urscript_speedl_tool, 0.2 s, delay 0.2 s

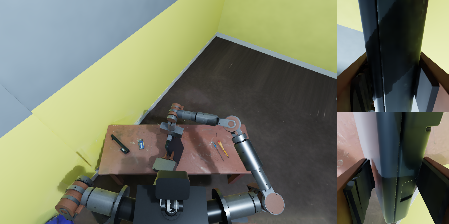R 31 1107 568, 1 99 16, -95 -4 31, 38. L 24 1182 470, 36 5 93, -88 34 32, 28. Camera 1384, 1 82 57, 100 -1 0

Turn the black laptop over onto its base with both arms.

speedl(in_tool([0.007, 0.022, 0.035, 0.12, 0.00, -0.05]), a=5) # right
rq_move(136) # right
speedl(in_tool([0.025, 0.021, -0.003, 0.03, -0.02, -0.26]), a=5) # left
rq_move(255) # left
